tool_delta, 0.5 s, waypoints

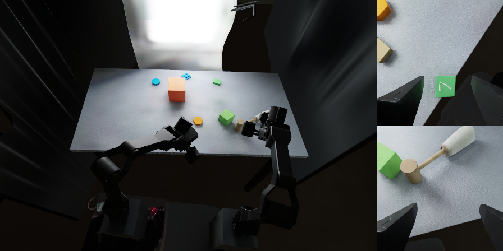R 345 768 458, 16 82 55, 96 1 -28, 69. L 33 870 436, 45 85 28, 55 -1 -84, 53. Camera 929, 2 84 54, 100 -3 0

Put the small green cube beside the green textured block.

R499500500500501500501 L478499529500500499501
